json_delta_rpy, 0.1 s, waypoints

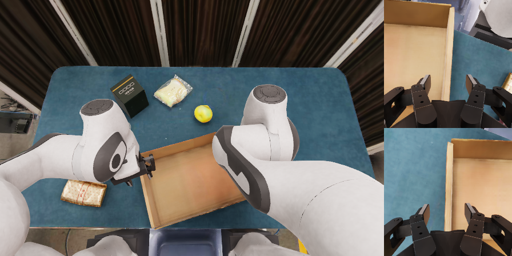R 316 -222 145, -19 -6 -98, -34 94 1, 55. L 250 138 146, -34 -10 -94, -34 94 2, 55. Camera 141 -27 885, 36 -1 -93, -2 -100 1

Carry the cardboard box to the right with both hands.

{"right": {"position": {"x": 0.8, "y": -0.5, "z": -5.9}, "rotation": {"roll": -0.2, "pitch": 0.1, "yaw": -2.0}, "grip": 0.65}, "left": {"position": {"x": -2.0, "y": -3.3, "z": -6.3}, "rotation": {"roll": -1.0, "pitch": 0.6, "yaw": -2.0}}}
